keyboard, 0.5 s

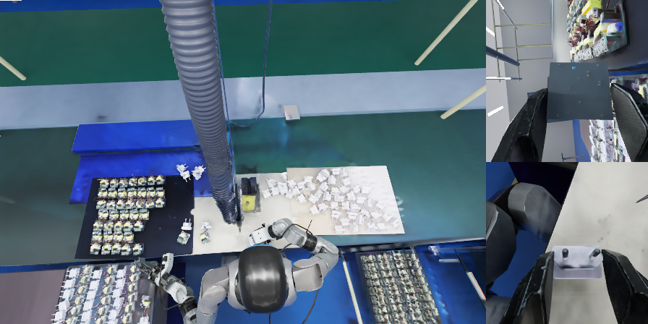R 48 1003 63, -68 69 -26, -35 1 94, 35. L -412 1003 -32, -88 13 46, 12 99 -7, 45. Camera 1064, 0 92 40, 100 0 0

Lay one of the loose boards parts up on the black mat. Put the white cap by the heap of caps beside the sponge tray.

R> d36 r24 w26 e3 x35 L> d7 r3 w9 k13 e11 j11 x45
